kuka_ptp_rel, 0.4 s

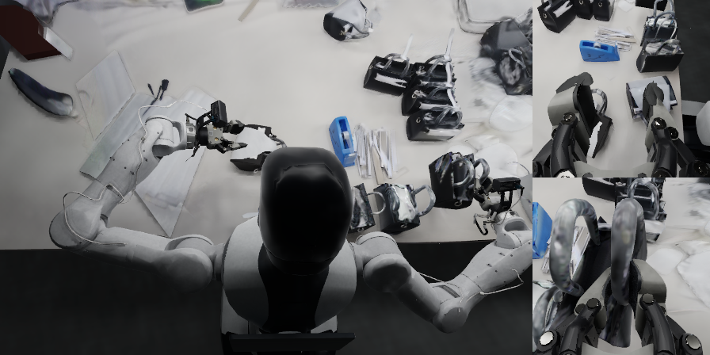R joints -124 -45 162 -81 -22 -56 37, 279 -695 311, 94 7 -34, 8 -100 3, 15. L joints 139 15 -150 -112 -6 -47 -16, 381 126 467, 14 -93 -34, -99 -16 4, 48. Camera -45 52 1327, 32 0 -95, -1 -100 0

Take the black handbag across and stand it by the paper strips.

R: PTP_REL {A1 -15.45, A2 -4.02, A3 -5.33, A4 2.18, A5 -10.58, A6 -0.53, A7 -28.24}
R: GRIP(0.0)
L: GRIP(47.9)
